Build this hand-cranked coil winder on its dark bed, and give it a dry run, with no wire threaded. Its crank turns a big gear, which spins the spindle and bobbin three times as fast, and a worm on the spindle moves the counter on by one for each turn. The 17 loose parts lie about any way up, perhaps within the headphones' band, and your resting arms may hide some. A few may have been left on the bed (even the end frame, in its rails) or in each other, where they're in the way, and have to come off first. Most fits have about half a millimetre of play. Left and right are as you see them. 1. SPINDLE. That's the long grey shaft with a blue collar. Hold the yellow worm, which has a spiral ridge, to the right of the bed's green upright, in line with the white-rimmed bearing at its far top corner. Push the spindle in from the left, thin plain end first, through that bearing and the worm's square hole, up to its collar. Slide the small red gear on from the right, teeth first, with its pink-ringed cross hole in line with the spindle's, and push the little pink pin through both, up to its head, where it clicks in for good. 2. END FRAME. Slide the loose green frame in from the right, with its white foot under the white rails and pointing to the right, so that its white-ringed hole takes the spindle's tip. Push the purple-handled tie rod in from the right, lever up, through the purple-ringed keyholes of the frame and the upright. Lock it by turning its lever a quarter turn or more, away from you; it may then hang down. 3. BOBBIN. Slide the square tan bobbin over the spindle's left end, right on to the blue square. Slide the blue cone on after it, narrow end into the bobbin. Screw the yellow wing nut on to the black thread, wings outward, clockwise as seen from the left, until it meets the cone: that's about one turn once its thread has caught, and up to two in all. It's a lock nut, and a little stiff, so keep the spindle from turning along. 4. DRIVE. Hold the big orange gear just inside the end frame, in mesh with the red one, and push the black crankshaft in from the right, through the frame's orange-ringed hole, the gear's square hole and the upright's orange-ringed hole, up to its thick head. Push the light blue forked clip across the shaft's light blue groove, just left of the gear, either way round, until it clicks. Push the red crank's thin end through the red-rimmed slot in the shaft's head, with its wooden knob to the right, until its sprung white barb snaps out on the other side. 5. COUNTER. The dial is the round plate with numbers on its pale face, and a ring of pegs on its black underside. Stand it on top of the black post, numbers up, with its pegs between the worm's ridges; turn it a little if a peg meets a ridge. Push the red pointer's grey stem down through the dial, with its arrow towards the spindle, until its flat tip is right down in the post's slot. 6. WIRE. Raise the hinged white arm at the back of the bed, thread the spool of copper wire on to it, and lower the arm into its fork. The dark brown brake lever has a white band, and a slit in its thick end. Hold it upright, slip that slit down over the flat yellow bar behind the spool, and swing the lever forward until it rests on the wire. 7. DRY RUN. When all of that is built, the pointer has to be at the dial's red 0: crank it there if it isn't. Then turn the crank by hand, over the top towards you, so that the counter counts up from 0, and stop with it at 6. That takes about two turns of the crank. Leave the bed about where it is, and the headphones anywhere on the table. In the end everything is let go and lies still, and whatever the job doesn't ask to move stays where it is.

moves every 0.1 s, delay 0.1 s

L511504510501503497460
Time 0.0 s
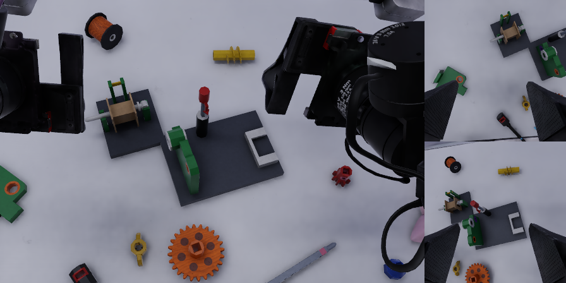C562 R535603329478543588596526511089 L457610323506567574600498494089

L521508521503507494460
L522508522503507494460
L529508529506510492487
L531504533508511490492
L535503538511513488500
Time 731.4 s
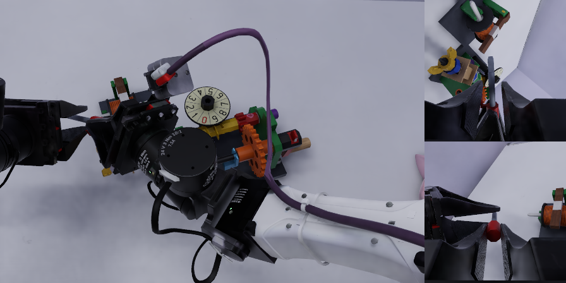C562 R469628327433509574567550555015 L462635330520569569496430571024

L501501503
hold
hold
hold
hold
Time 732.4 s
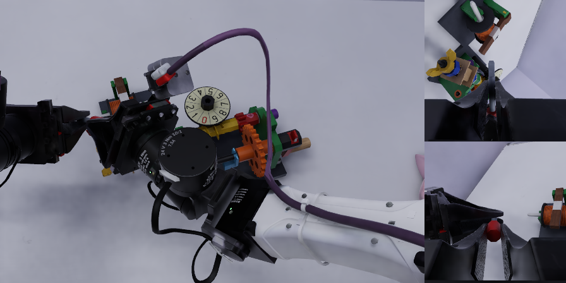C562 R469628327433509574567550555015 L462635331521570569495431572007

L500499500500500500494
L500499500500500500494
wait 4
R500500500500500500518
R500500500500500500518
R500500500500500500516
hold
hold
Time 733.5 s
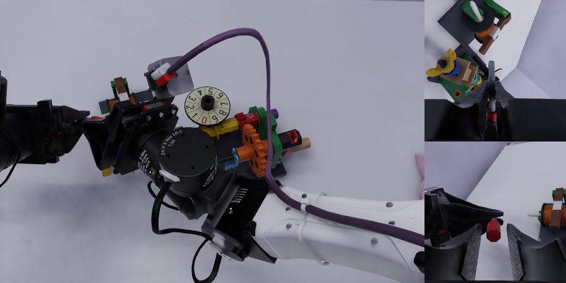C562 R469628327433509574567550555032 L462635331521570569494431572007

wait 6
R508499491
R516499482
R522497476
R521493474
R522495491501501495500 L508495497500504496494
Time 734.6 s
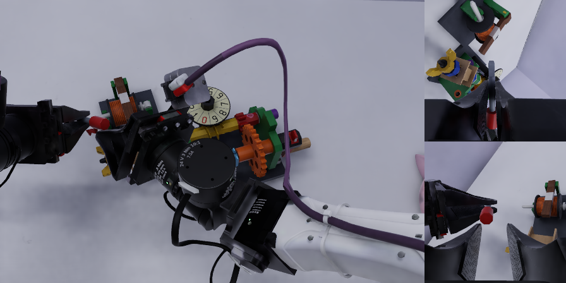C562 R475628323433510574568549555032 L462635331521570569494431572007

R525502509501503488500 L515491494499508492494
R519506515501503487500 L515491494499508493494
R525514522500503482500 L516490493499509492494
R528514522499502480500 L516489492499510491494
R530511522498501479500 L516490491498511491494
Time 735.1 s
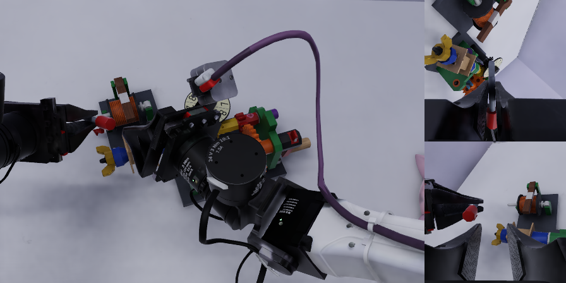C562 R485627325437515576574543552032 L466633329531568566495432573007

R534505522498501479500 L516489491498511491494
R535501519498499479500 L516488490499511491494
R537503517497498479500 L516489490499511492494
R540505513496498478500 L511494492499508494494
R541505509494498479500 L507496494499506496494
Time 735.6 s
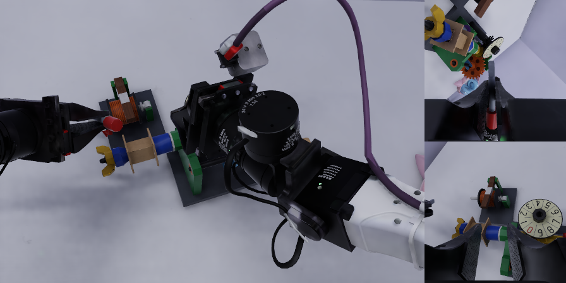C562 R501629333446531578584527547032 L472629327545566561495434575007

R542505506493497479500 L503499497500504498494
R531503503495497484500 L502500498
R532503500494496485500
R533503496493496485500
R540501496492496484500
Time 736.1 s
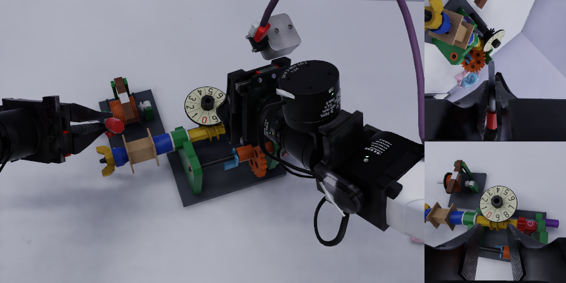C562 R517631336454546576588514545032 L473628326548565559495435576007

R531497497494497487500
R531497493493496487500
R533499488491495487500
R540500486490495487500
R533498488492496489500
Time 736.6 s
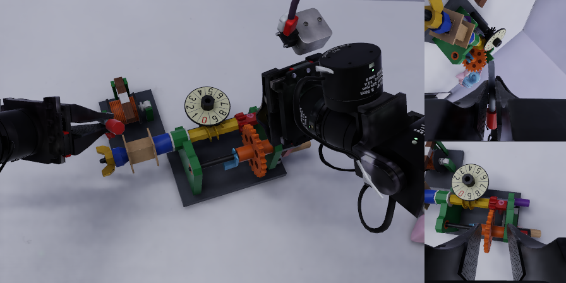C562 R531631334461558571589506544032 L473628326549565558497434575007

R531497484491495490500
R529498480490495490500
R536498477488495490500
R529497480490496492500
R527496477490495493500
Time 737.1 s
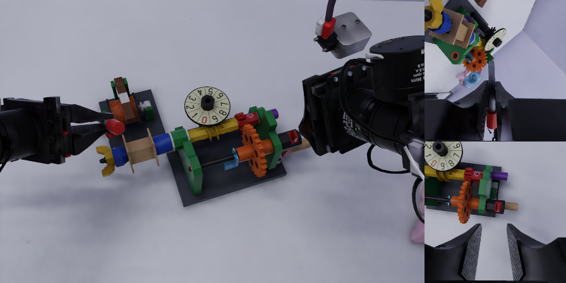C562 R546630328467569565590501544032 L473628326549565558497434575007

R525497474489494493500
R505497485494496495506
R483495498500498497506
R474495506503498499505
R465494512506501501500
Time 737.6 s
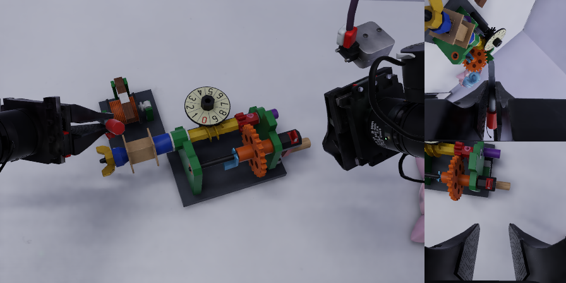C562 R550629322469574559588499547037 L473628326549565558497434575007

R462492518509505503500
R455490521511506504500
R463491519509506504500
R465491517510507505500
R462488515510508507500
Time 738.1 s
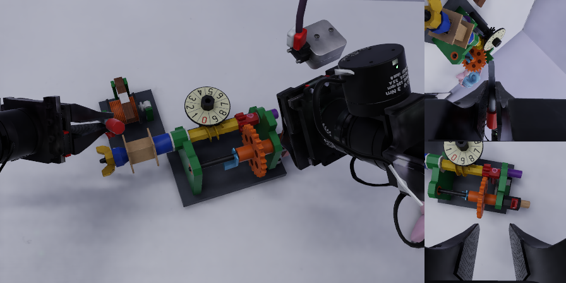C562 R537628324467569565588498547037 L473628326549564559497434575007

R453487512512507509500
R462492510509506507500
R463492508508507508500
R462492505508508509500
R454492501509507511500
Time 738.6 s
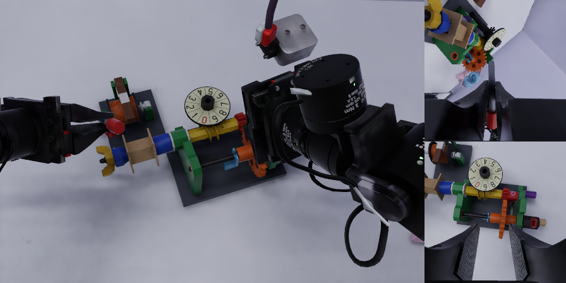C562 R523624325463558573590501544037 L473628326549564559497434575007

R463495501507506509500
R465494500506507510500
R466494496506508511500
R458495491506507513500
R465498492505506510500
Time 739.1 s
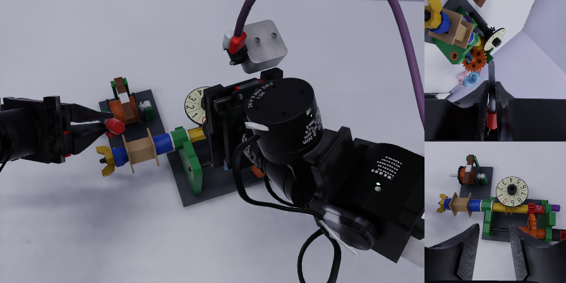C562 R509620322459546579590510542037 L473628326549564559497434575007

R468498491504507511500
R469498489504507512500
R463497483504506514500
R469500486503505511500
R473500488502506511500
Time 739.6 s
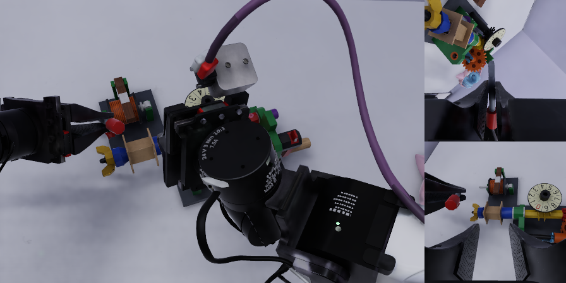C562 R495616316453535581588522541037 L473628326549564559497434575007

R478501490501506510500
R478501489501505509500
R479504489501504508500
R482505491501504506500
R488507495501504503500
